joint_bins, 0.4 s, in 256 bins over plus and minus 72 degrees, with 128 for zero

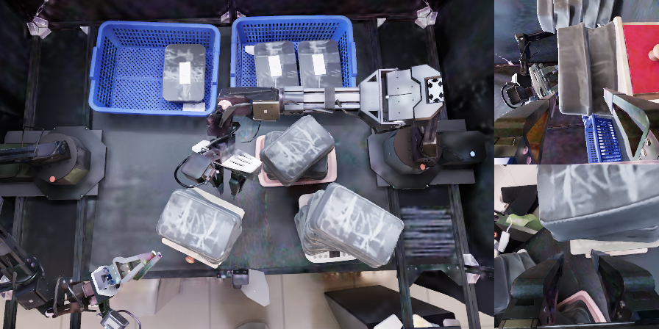R joints -4 25 -18 45 83 -63, -120 22 195, -70 6 -71, 45 82 -37, 30. L joints -76 17 31 81 92 -51, -251 187 180, 37 -93 -8, -6 6 -100, 59. Camera -208 -14 952, 20 -1 -98, -3 -100 1

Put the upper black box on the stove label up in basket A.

128 128 128 128 128 128 128 129 132 126 131 130 129 254
